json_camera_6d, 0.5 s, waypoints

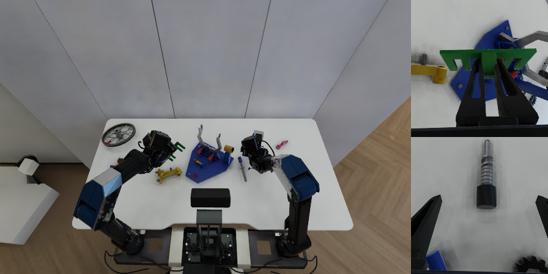R 239 53 1052, 17 -24 96, 98 16 -13, 96. L -148 62 929, 24 -8 97, 69 -69 -23, 13. Camera 951, -1 -57 -82
{"right": {"position": [0.239, 0.053, 1.052], "rotation": [0.124, -0.957, -0.262, 0.978, 0.162, -0.130], "gripper": 0.096}, "left": {"position": [-0.148, 0.062, 0.929], "rotation": [-0.681, -0.724, 0.112, 0.690, -0.685, -0.232], "gripper": 0.013}}

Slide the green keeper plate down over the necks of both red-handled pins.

{"right": {"position": [0.239, 0.053, 1.052], "rotation": [0.124, -0.957, -0.263, 0.978, 0.163, -0.129], "gripper": 0.097}, "left": {"position": [-0.078, 0.051, 0.944], "rotation": [-0.248, -0.956, -0.157, 0.915, -0.178, -0.363], "gripper": 0.000}}
